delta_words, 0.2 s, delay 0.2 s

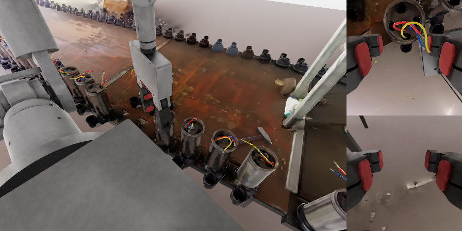R 591 928 -82, 57 65 50, 68 -2 -74, 106. L -72 502 434, -1 100 0, 49 1 -87, 106. Base. Head 46 48. Camera 708, 0 74 67, 100 0 0

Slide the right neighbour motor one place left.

R left 2 down 3 near 3 tipaway 0 L right 5 down 21 away 3 tipaway 0 B500500500
